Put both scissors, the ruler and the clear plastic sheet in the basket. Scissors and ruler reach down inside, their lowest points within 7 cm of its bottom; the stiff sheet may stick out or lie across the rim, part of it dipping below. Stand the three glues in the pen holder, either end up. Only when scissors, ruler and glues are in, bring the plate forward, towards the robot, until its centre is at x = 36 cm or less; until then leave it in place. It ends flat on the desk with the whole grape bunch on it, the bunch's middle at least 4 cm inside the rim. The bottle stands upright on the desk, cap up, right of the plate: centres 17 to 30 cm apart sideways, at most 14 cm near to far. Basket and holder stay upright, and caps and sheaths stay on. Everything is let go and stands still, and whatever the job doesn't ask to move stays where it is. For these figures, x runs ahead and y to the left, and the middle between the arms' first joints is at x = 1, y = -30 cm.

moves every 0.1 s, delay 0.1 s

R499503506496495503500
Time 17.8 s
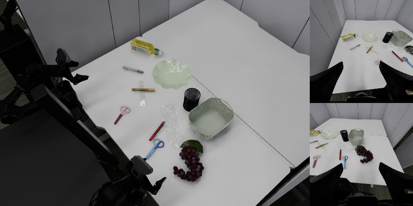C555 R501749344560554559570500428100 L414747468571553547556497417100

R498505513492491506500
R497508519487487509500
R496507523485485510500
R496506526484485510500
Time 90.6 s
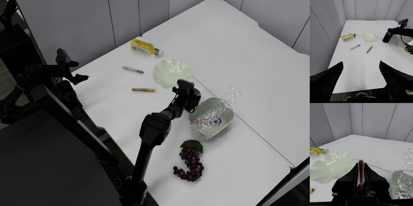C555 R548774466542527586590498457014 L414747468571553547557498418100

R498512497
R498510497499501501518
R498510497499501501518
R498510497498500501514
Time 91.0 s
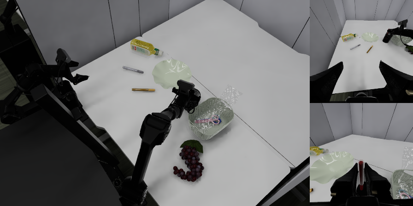C555 R548775466543527586590498456024 L414747468571553547557498418100

R497510498
R497507499
R498504500
R499502500
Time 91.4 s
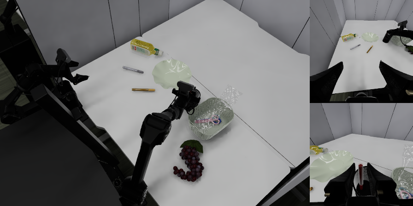C555 R548777466543528586590498456031 L414747468571553547557498418100

hold
hold
hold
hold
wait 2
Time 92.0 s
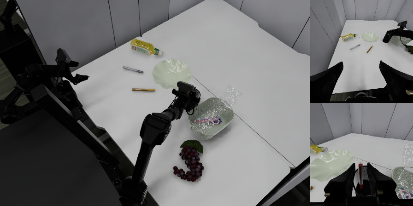C555 R548777465543529586590498456031 L414747468571553547557498418100

hold
R495495487 L504503501498502505500
R489491474499501501500 L509506502495504509500
R488487472 L509506502495505510500
R492480470500502500500 L511505501495505511495
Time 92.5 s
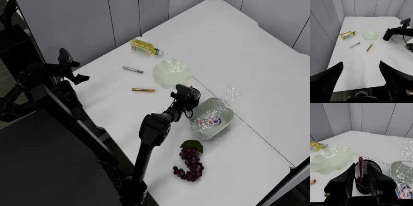C555 R546779461542533585590498456031 L415748469569557545556498417100

R495478466499502501500 L512505502495505511495
R495480461497503503500 L513506502494506513500
R498484457495504504500 L515506502494506513500
R500487455493505505500 L516505503494506513500
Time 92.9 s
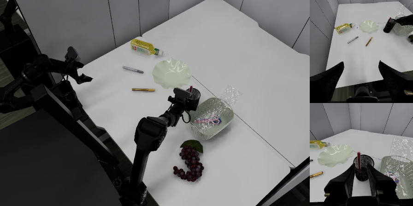C555 R542774449543537582589498455031 L418752469560571536551500414096

R500489454493505506500 L516505503494506513500
R501490454494506506500 L518506502494506513492
R501490454494506506500 L519506502494507513492
R500490455494506505500 L519507503494506513500
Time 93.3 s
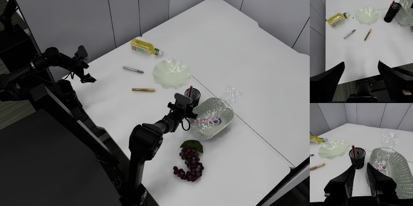C555 R542771434545547576587499450031 L423755470549583526544501410090

R500490455495506505500 L519507505495505513495
R499490454495507505500 L521508505495506513495
R500491454496507505500 L522509505495506513500
R499491454496508505500 L524511505496507513494
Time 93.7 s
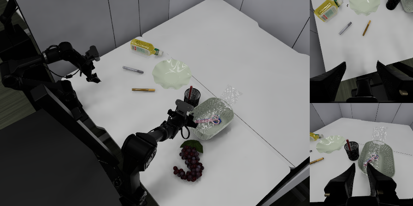C555 R541768421546553571584499446031 L428758471537591518540502409084

R500491454497508505500 L526512505496507513494
R499491455497508504500 L527513506496507513500
R500491454498509504500 L531515507496508512491
R499491454498509503500 L535517508496508512492
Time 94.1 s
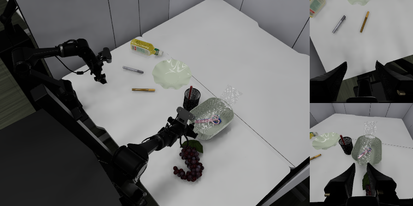C555 R540765404549559563579501438031 L436763472520597509533502406077

R499492454498509503500 L537519508496509512500
R499492455498510503500 L538520508496509511491
R499492456499510503500 L539520508497509509491
R499492457499511503500 L539521508497508508495
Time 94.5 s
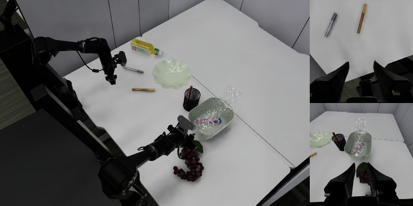C555 R540763391553562557573501432031 L446770475506600503526501403067

R499495469499508502500 L530515506498506505500
R498495468499509501500 L530515506499506504491
R499494464500510501500 L533517506499507503491
R499493458500512501500 L537520507499508503495
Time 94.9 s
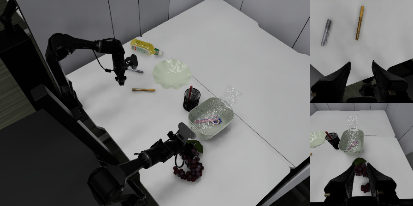C555 R539760378558564550565502424031 L458777478498600500519500402056

R499495468500509501500 L529516505499506502500
R498495472500509501500 L529516505499506501491
R498495471500510501500 L532517506499506501491
R498494467501512501500 L538520507500507500495
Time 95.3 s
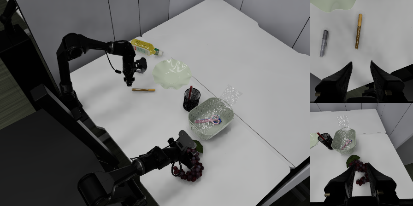C555 R539758368562565544556502417031 L468783480494600498513499401047

R499496474501509501500 L529515504500506500500
R499498485500505500500 L530516504500506499491
R500499494 L532517505500506499491
R500499497 L535518506500506498495
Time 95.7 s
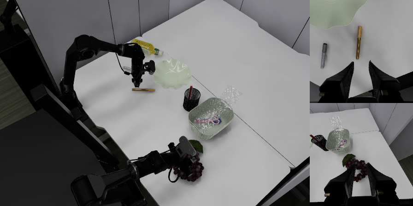C555 R538757361565566538549502413031 L478790482494600498507499400039

R500499497 L529515505500505498500
R500499497 L525512503500505498493
R500499498 L522510502501504498493
L519508501501504498500
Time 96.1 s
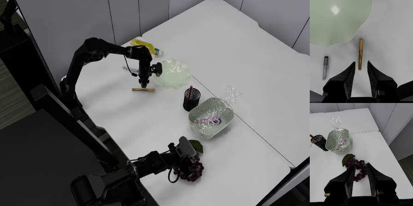C555 R538757360565566538549502413031 L486795484495600499503499400033

L516507500500503498500
L513505500500503499500
L512504501500503499500
L511503500
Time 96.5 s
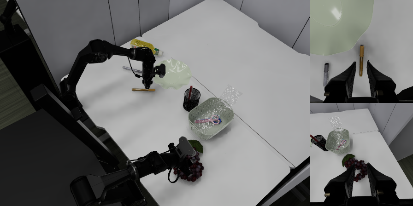C555 R538757360566565538549502413031 L491798485496600499501499400030

L510503499
L509504499500502499500
L507503498
L505501498
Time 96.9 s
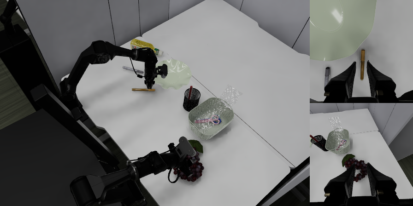C555 R538757360566565538548502412031 L494800486497600499500499400030

L504499498
L503499497
L503499497
L503499497
L503499498
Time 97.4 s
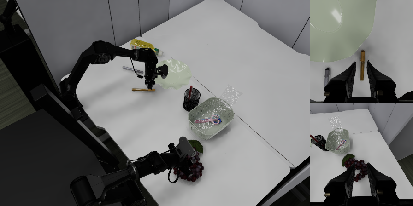C555 R538757360566565538548502412031 L494800486497600499499499400030

L501499499
hold
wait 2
L502507498
L504513497
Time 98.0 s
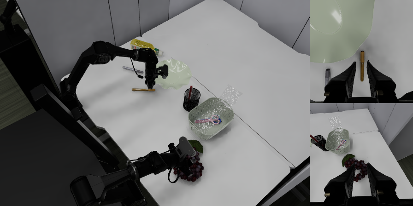C555 R538757360566565538548502412031 L495800486497600499498499400030

L506516497
L505512498
L504509499
L503508500
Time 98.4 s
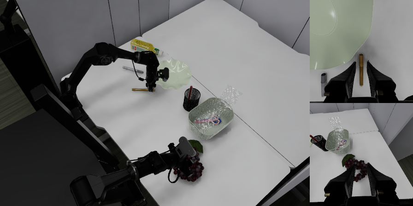C555 R538757360566565538548502412031 L495805485496600499497499400030

L502509501
L501510500
L500510500
L499510500
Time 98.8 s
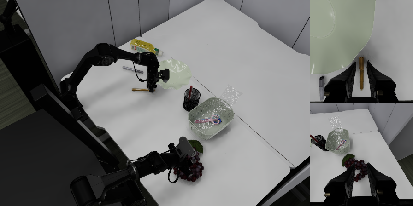C555 R538757360566565538548502412031 L497807485498600499497499400030

L498507500
L497505499
L497504499
L497504499
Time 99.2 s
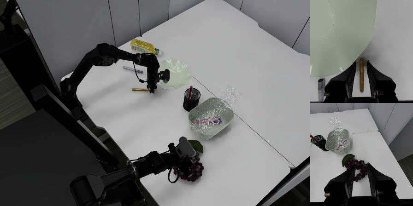C555 R538757360566565538548502412031 L497808485498600500497500400030

L497504499500500501471
L497504499500500501471
L497503499500500501486
L497503499500500501489
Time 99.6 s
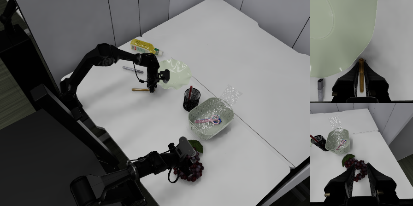C555 R538757360566565538548502412031 L497808485498600500497499400013

L497502499500500501489
L498502500500500501489
L498502500
L498502500
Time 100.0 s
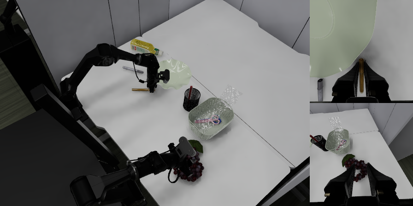C555 R538757360566565538548502412031 L497808485498600500497500400013

L498502500
L498502500
L498502500
L498502500
L498502500
L498501500
L500484495500501499490
L502467490501502497490
L510455476502504490490
L520447464504507482490
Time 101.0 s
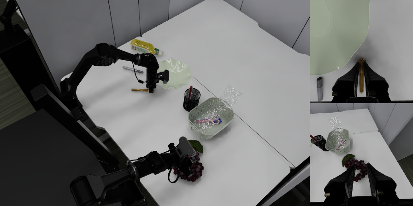C555 R538757360566565538548502412031 L496806482498600500496500400013

L525447457504508477490
L529449454503508474490
L530450456502507473490
L530450458501507472490
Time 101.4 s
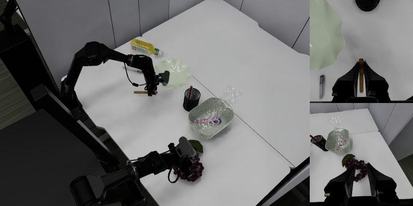C555 R538757360566565538548502412031 L501793468518598502486505401013

L532449462499505472490
L534448466498504472490
L537447472497502471490
L539446477497501471490
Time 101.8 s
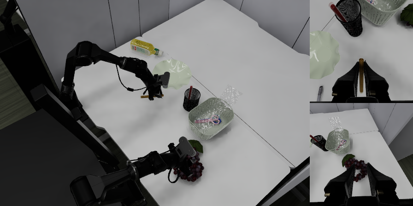C555 R538757360566565538548502412031 L509781455543590500481509402013

L542445484496499471490
L544444488496498471490
L547442495495496471490
L551439500495495470490
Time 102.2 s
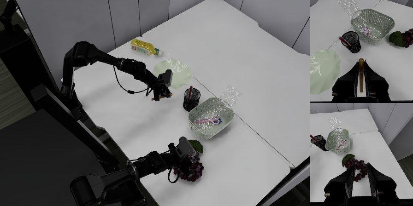C555 R538757360566565538548502412031 L521771449565576497483510402013

L553440507495495470490
L553443512496495471490
L553444516496494471490
L552442519496494470490
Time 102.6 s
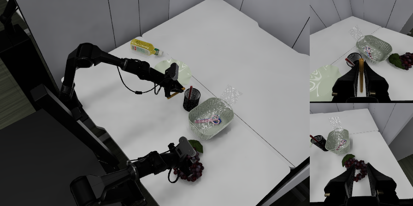C555 R538757360566565538548502412031 L536759449583556497490509401013

L548448520496494472490
L541454519496494474490
L533461516496495478490
L522474513497496483490
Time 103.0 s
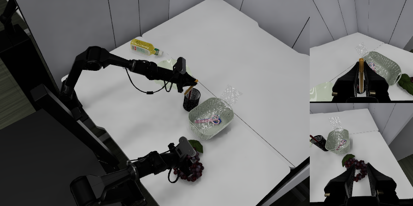C555 R538757360566565538548502412031 L551751454594534500498507400013

L514483510497497488490
L509487509498498491490
L507488509498498492490
L505486508499498492490
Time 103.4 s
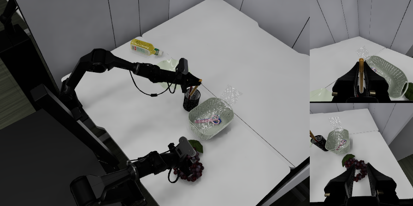C555 R538757360566565538548502412031 L555753455596528501500503400013

L505486507499498493490
L504488507499498493490
L504489507499498494490
L504489507499498494490
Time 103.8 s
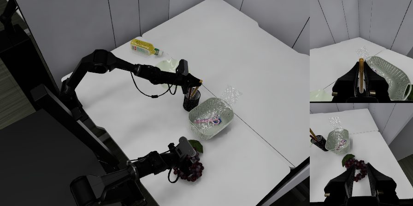C555 R538757360566565538548502412031 L556754455597525501501503400013

L503486507500499495490
L503483507500499495490
L502481507500499495490
L502481507500499495490
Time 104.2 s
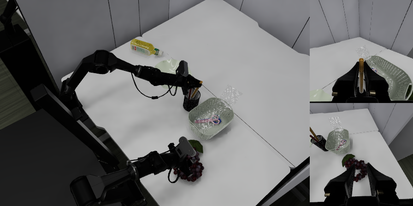C555 R538757360566565538548502412031 L556756455597525502501502400013

L502481507500499495490
L502481507500499495490
L502482505500499495490
L502483503500499496490
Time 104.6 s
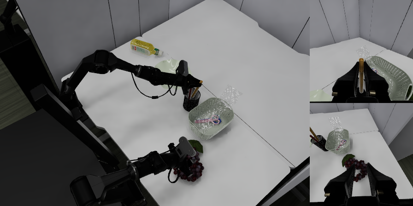C555 R538757360566565538548502412031 L557756456597524502501502400013

L502486502500499496490
L501489501
L500494500
L500498500
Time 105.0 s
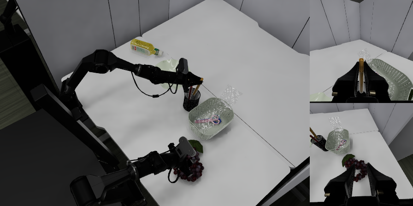C555 R538757360566565538548502412031 L557752457598521503502502400013

hold
hold
hold
L500515499
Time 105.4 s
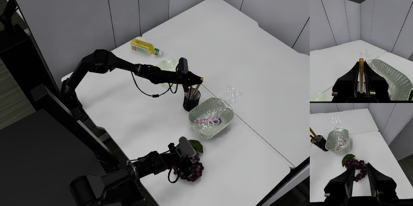C555 R538757360566565538548502412031 L557752457598520503503502400013

L500529499
L500542499
L499551498500501504490
L499549498500501504490
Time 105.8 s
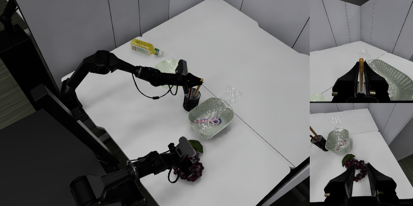C555 R538757360566565538548502412031 L558756457598517503503502400013

L498539499500501503490
L498532499
L498528500
L498526500
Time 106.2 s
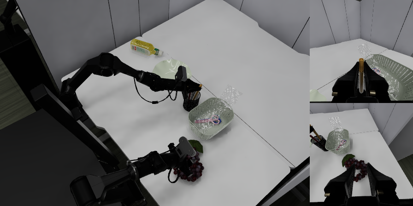C555 R538757360566565538548502412031 L557765457598518503503501400013

L498525500
L498524500500500503490
L497524500500500503490
L497524500500500503490
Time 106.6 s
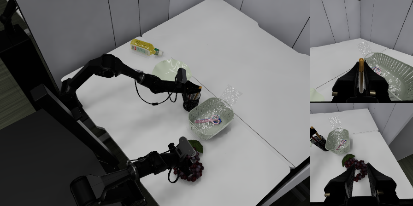C555 R538757360566565538548502412031 L558769457598518503503502400013

L497523500500500503490
L497520500500501503490
L497517499500501503490
L497516500500500503521
